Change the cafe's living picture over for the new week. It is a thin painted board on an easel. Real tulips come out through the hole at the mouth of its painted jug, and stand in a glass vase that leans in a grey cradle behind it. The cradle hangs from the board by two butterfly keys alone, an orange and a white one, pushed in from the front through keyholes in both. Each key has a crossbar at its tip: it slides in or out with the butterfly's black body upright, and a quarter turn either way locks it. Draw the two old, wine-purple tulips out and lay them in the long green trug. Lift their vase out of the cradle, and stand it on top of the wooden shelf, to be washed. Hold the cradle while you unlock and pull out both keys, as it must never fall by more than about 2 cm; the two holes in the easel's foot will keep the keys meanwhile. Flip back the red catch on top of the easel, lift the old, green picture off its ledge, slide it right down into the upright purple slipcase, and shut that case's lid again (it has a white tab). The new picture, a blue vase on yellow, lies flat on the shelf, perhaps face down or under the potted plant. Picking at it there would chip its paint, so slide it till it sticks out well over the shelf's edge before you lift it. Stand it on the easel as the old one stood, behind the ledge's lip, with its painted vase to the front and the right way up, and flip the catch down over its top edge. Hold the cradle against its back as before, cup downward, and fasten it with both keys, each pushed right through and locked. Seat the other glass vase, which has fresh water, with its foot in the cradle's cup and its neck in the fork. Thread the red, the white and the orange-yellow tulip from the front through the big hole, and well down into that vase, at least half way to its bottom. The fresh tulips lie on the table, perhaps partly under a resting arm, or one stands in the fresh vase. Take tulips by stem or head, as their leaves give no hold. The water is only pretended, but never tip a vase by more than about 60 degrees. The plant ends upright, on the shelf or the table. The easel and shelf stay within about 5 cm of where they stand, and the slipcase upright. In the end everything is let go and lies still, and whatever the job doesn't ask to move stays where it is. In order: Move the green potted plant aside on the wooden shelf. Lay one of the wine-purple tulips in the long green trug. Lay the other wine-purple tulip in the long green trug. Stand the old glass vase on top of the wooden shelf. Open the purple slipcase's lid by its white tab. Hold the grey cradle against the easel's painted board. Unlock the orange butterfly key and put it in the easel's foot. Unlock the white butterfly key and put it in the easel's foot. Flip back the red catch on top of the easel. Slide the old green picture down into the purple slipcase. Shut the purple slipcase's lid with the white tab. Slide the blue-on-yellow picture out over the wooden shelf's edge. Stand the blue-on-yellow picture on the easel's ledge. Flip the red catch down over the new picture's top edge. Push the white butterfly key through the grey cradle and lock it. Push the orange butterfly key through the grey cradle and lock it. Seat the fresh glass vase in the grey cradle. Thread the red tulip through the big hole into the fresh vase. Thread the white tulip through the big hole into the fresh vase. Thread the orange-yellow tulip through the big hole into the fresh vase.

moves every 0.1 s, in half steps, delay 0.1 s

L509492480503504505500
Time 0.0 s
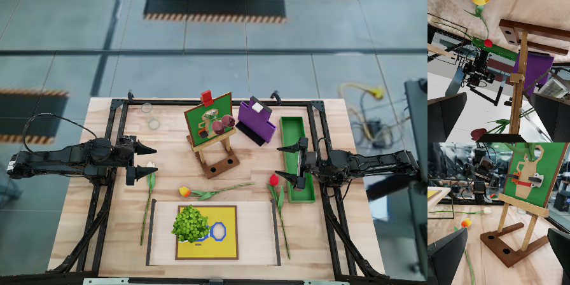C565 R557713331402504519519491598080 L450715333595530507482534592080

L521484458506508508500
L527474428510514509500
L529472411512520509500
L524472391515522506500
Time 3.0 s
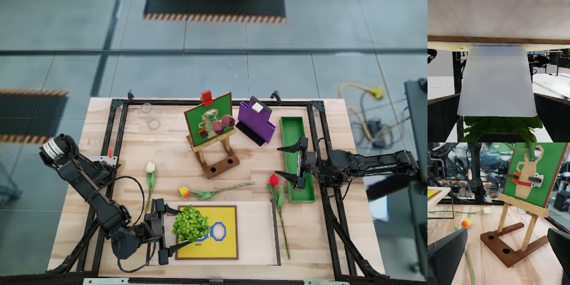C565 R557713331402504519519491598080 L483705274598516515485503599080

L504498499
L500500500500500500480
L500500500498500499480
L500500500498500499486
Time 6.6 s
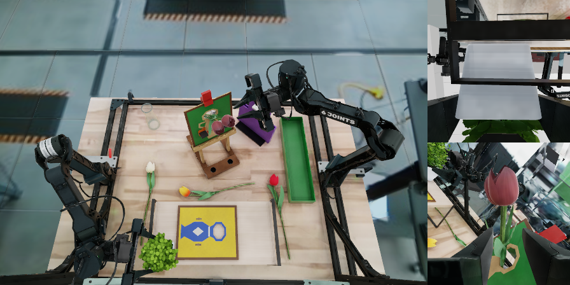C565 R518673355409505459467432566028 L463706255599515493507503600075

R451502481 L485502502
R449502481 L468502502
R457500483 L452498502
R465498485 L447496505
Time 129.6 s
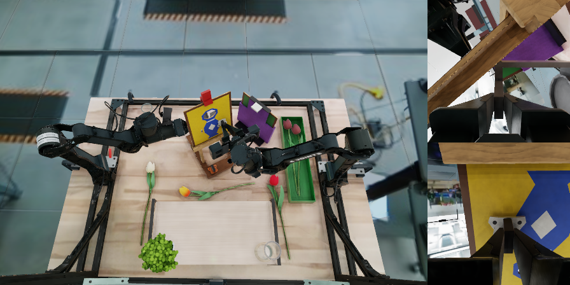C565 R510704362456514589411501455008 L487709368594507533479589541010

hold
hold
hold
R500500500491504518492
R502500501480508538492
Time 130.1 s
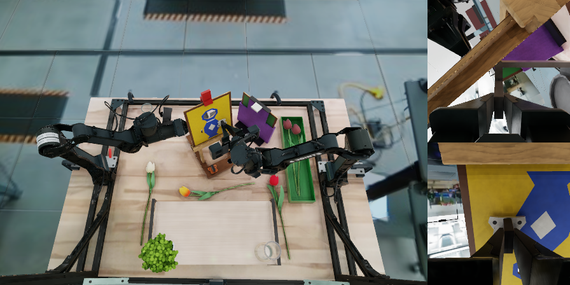C565 R510704362456514589411499455008 L487709368594507532479589541010

R499498502469512562492
R499498502462516575492
R501500502459518580492
R500498500458520582492
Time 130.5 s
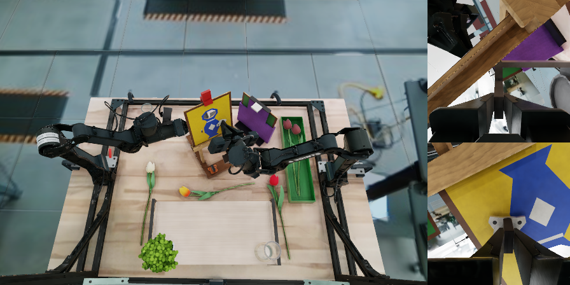C565 R510704362458515589417453469008 L487709368594507532479589541010

R500500500458520582492
R500500500458518582492
R502502501462518577492
R499502502463516573492
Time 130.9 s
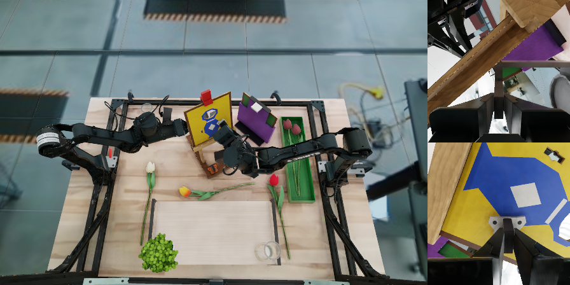C565 R510704362461519590455411499008 L487709368594507532479589541010

R500500500471512557492
R500502500480508538492
R501502502492504516492
R500500500497502505492
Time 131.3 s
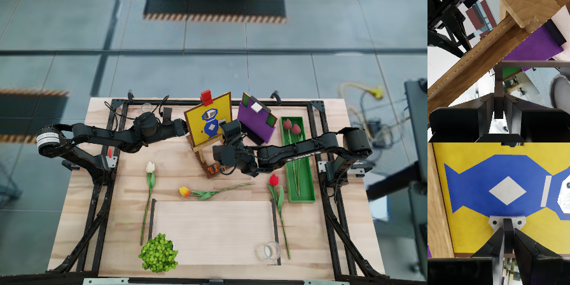C565 R510704362462522590489402519008 L487709368594507532479589541010

hold
hold
hold
hold
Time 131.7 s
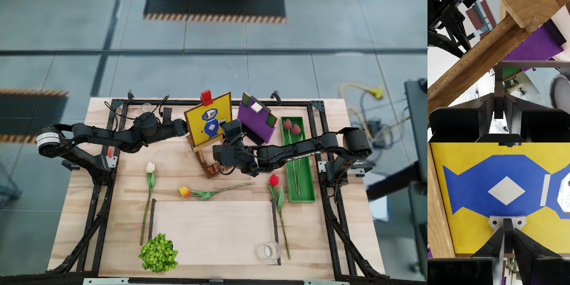C565 R510704362462522590490402520008 L487709368594507532479589541010

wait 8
R500500500500500500516
R500500500500500500516
R500500500500500500513
hold
hold
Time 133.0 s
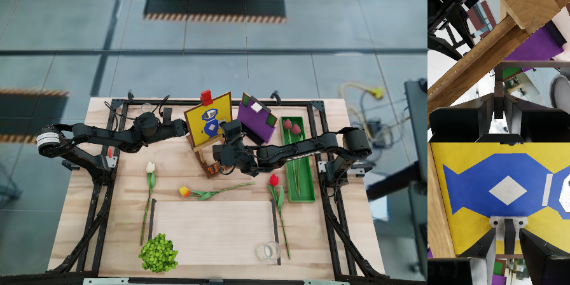C565 R510704362462522590489403520022 L488709368595507532479589541010

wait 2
R507496479
R517492459
R515490456
R512492468501498498500
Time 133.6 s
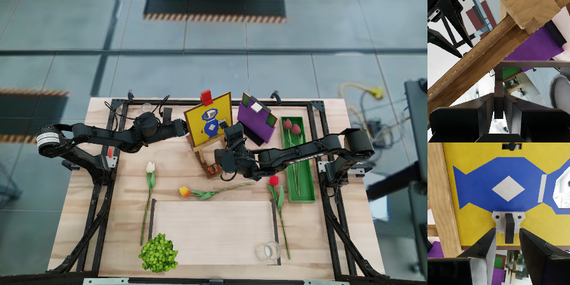C565 R512703357462522590489403519022 L488709368594507532479589541010

R506500477501494488500
R501504480503492482500 L500498500
R496516476504484462500
R492522469504476445500
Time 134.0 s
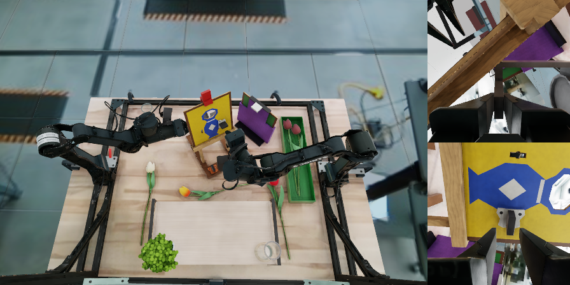C565 R513703352461525588479404517022 L488709368594507532479589541010

R488532468501468432500
R483540471498464427500
R480548474490460425500
R479550478487458424500
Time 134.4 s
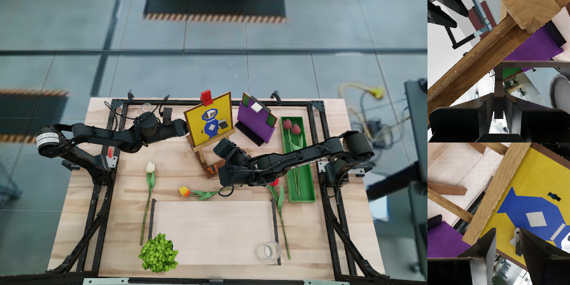C565 R510711346458545579434425508022 L488709368594507532479589541010

R478554482479458429500
R478558482472458431500
R479558484465456437500
R478560482460452440500
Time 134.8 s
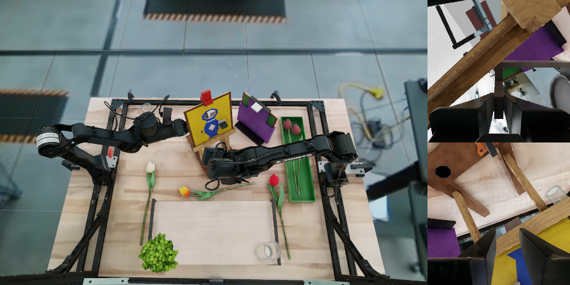C565 R507722342468575557406466493022 L488709368594507532479589541010

R476560479455450449500
R475560477452450454500
R479552476458456464500
R485542478465462474500
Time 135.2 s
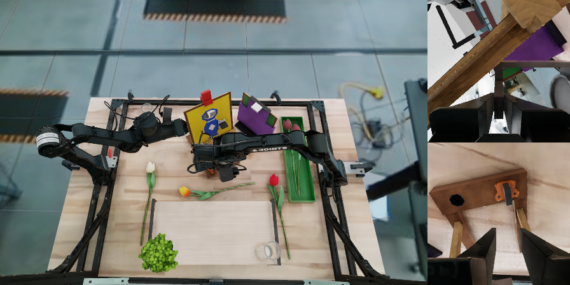C565 R503734338486597522406494467022 L488709368594507532479589541010

R489532485477476486500
R494528492487484493500
R496530501495494497500
R495536505
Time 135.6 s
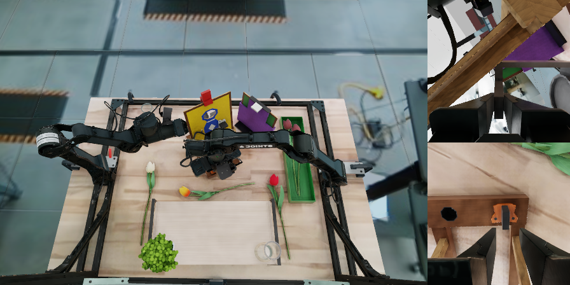C565 R501741336494600506411497454022 L488709368594507532479589541010

R497538505
R497538503
R498534499
R498532499
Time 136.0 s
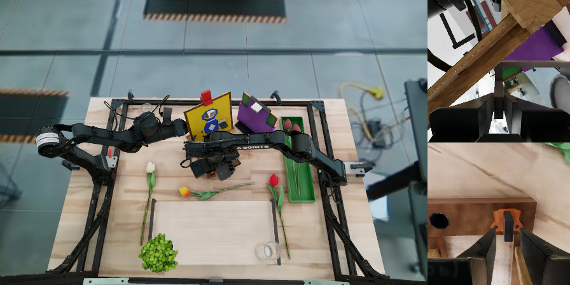C565 R501748337494600505411497454022 L488709368594507532479589541010

R498516499
R501506498
R498500499502500501477
R499500502502500501477
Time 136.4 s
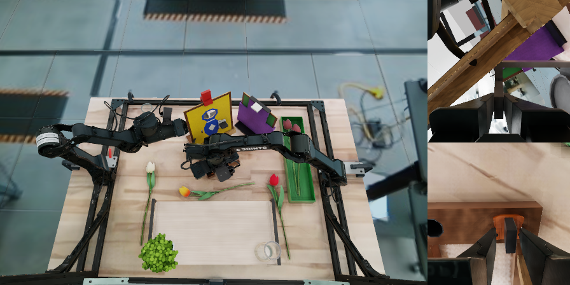C565 R501751337495600505411498454017 L488709368594507532479589541010

R500498500500500500488
R500498500500500500492
R498500499499500502492
R498500499500500500492 L499504502
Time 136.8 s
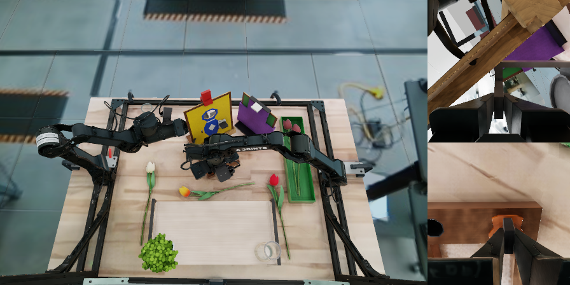C565 R501751337494600505411498454008 L488709368594507532479589541010

hold
hold
hold
hold
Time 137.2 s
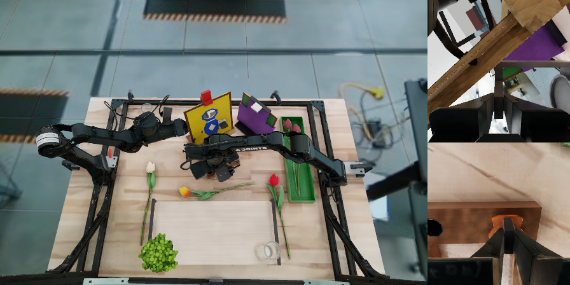C565 R501751337495600505411498454008 L488709368595507532479589541010

hold
R502490501
R501478502
R500468500
R502464501
R502462501501498502492
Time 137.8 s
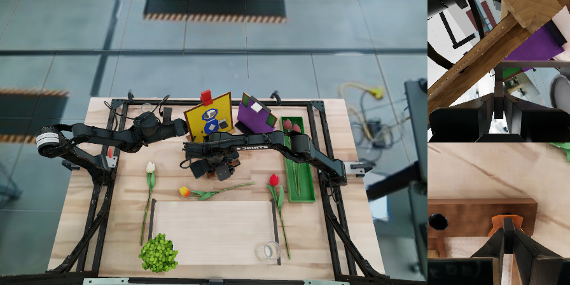C565 R501747337495600505411498454008 L488709368595507532479589541010

R499462502
R495468503511492507492
R493470504518486511492
R491450504540478523492
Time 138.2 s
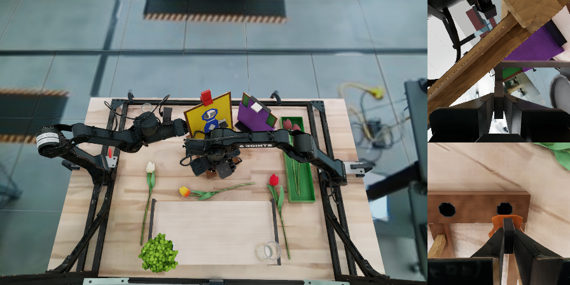C565 R500740337491599509413497451008 L488709368595507532479589541010

R488426505557474535492
R493406504568480547492
R497400503569490551492
R496400509571504553492
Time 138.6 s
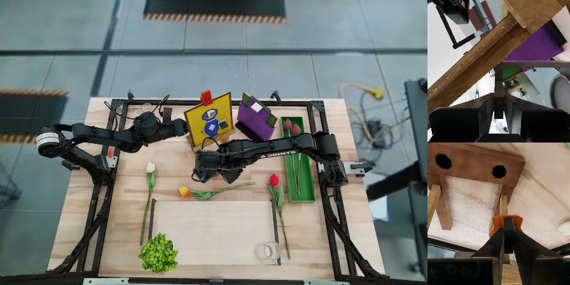C565 R498726338463583542423498436008 L488709368595507532479589541010

R493402513571510553492
R497416518567522546492
R502424523562530539492
R506448518545528526492
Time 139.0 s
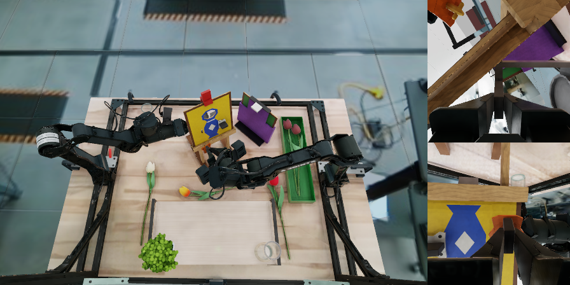C565 R496708340446537576419500442008 L488709368595507532479589541010

R507472512529522514492
R503490513515514506492
R497496518509508504492
R492504525
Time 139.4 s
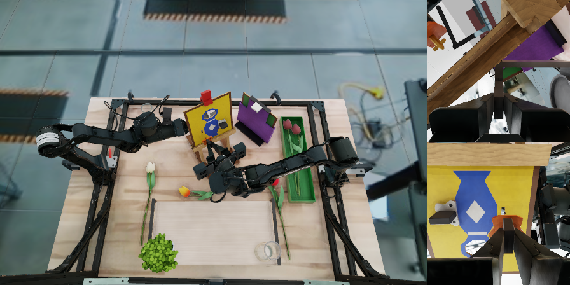C565 R497702343454516587412501453008 L488709368595507532479589541010

R488508530
R491506518
R497504505
hold
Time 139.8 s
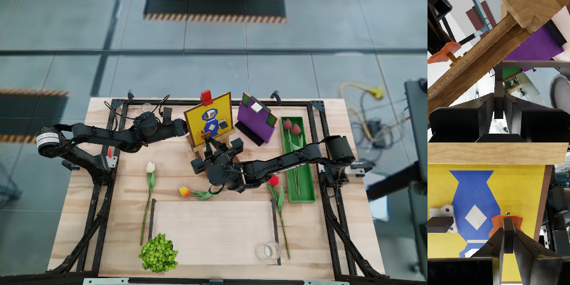C565 R495703348455515588411502454008 L488709368595507532479589541010

hold
hold
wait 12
R498500506
R496498507
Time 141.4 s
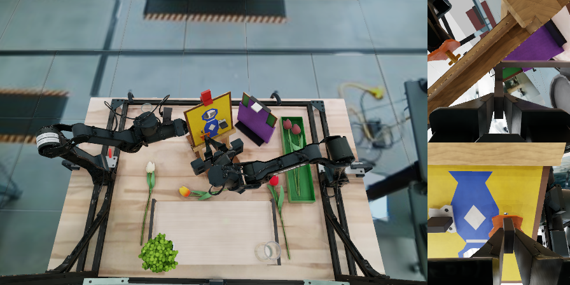C565 R495703348455515588411502454008 L488709368595507532479589541010

R496498507
R495500505
R497500505
R496502509
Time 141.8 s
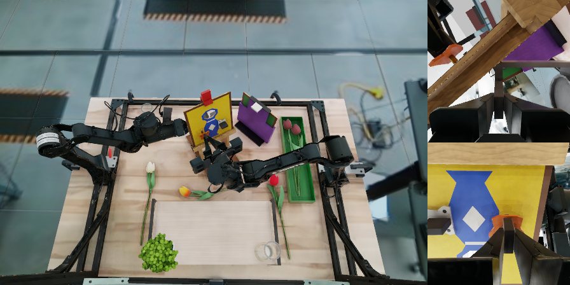C565 R494703349455515588411502454008 L488709368595507532479589541010

R496500507
R496502507
R494502507
R496502509
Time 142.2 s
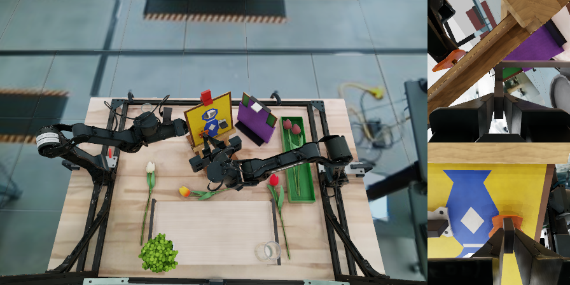C565 R493704350454515588411502454008 L488709368595507532479589541010

R496502507
R496502507
R496502509
R496504509
